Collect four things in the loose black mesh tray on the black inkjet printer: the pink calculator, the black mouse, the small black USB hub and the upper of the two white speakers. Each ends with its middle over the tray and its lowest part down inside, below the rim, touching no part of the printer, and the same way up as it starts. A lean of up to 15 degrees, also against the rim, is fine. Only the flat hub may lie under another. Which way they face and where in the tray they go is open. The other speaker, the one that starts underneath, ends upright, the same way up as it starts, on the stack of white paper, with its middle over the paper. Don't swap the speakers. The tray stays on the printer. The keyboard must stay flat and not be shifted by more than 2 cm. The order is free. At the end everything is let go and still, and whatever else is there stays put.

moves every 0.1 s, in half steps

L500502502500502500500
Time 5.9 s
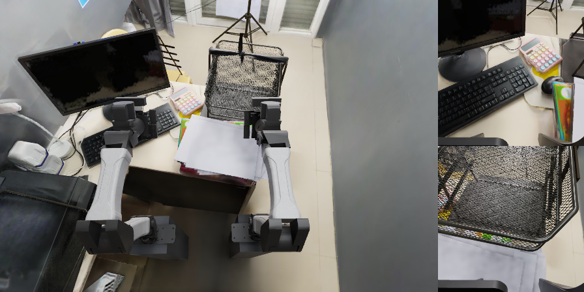C563 R538694367498568573600501502074 L431693366498567574600500503073

L504504504496508502500
L507510510492516504500
L511518519488526505500
L517534523480536505500
L521550523474546504500
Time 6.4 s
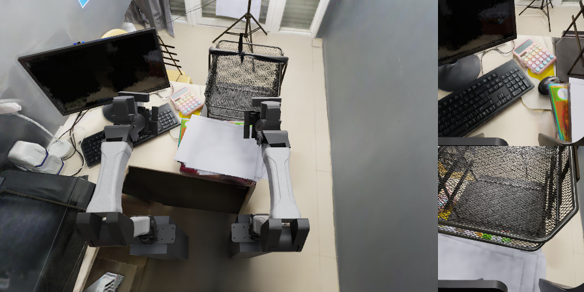C563 R538694367498568573600501502074 L432693370505568573600502491073

L523558523470554504500
L527562524470564502500
L531564526472570500500
L534568526474576496500
L538572526479580491500
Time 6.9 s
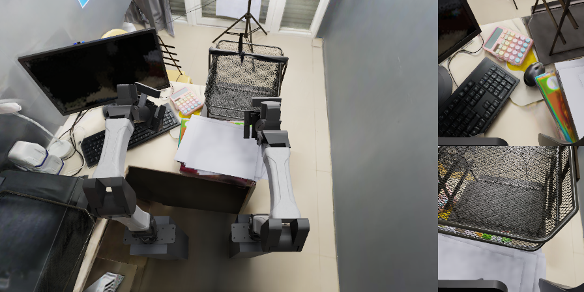C563 R538694367498568573600501502074 L436702380528577557589501455073

L542574529483582485500
L542576529487582479500
L544574529494582474500
L544572529500578466500
L544570527504572462500
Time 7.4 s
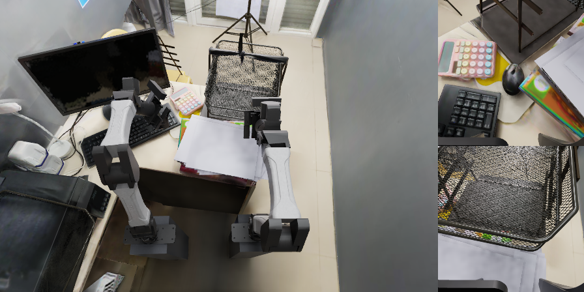C563 R538694367498568573600501502074 L442715390559573534559491420073

L544568527509566456500
L542564527513558455500
L539558524517550451500
L535554522519542451500
L531546522521532451500
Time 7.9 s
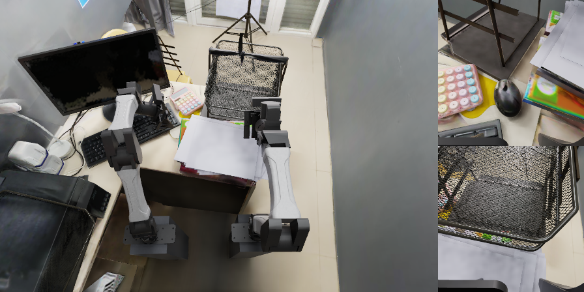C563 R538694367498568573600501502074 L447726398581555519529490405073

L527542520521526453500
L523536517521518457500
L519532515518512461500
L513528511514508467500
L509522511510506473500
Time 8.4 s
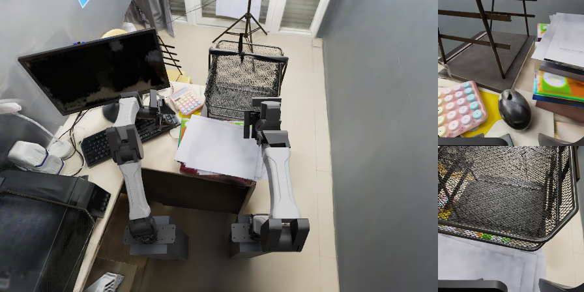C563 R538694367498568573600501502074 L450733404593533515516501401073

L506516506505502478500
L504514496499500484500
L503512490495500488500
L501516490493500490500
L501518488490498491500
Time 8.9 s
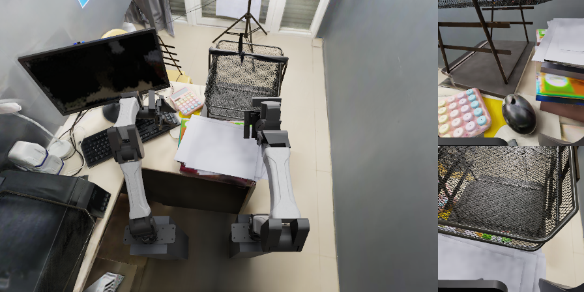C563 R538694367498568573600501502074 L451733406595527515514506401073

L499520490490498493500
L499520490490498493500
L500516494492500496500
L500512494494500498500
L502504496
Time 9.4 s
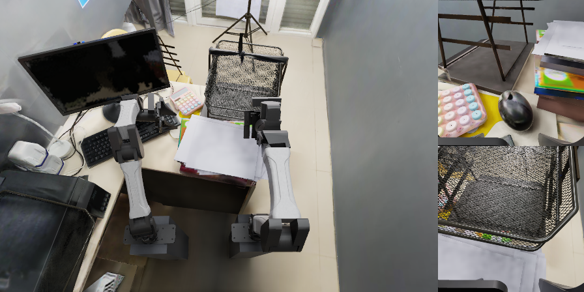C563 R538694367498568573600501502074 L451736404596524515515500401073

L502494502
L500492502
L500492502
L500492502
L500492502
L500492502
L500492502
L500492502
L500492502
L514496501508504502500
L528502500514510503500
L542508499520514503500
L554512497524518503500
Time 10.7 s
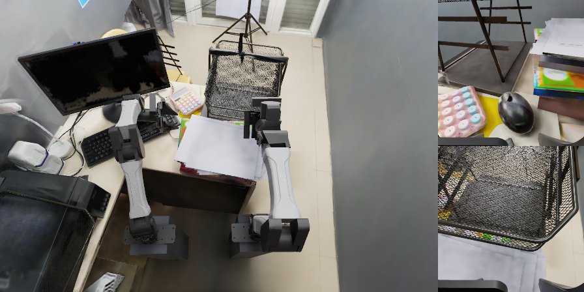C563 R538694367498568573600501502074 L453737405596524513512505401073

L556516495520518503500
L548514499518514503500
L536514500514510501500
L528518500508506500500
L518510501506504500500
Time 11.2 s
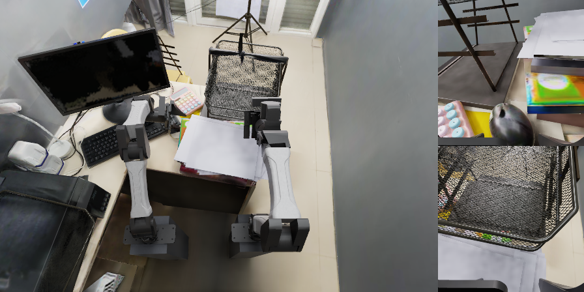C563 R538694367498568573600501502074 L461739404597524507504512401073

L518510501
L520508501
L522508499
L524502499
L524496501502502500500
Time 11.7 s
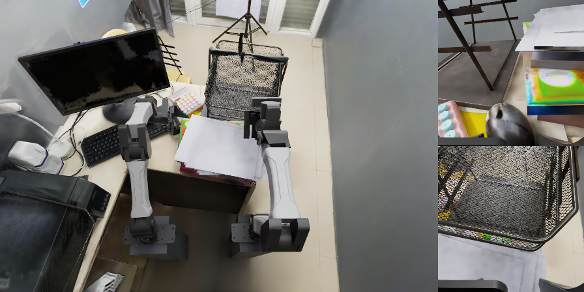C563 R538693367498568573600501502074 L464742404597524506503512401073

L524494501
L518494503
L512494501
L508494498
L504494498
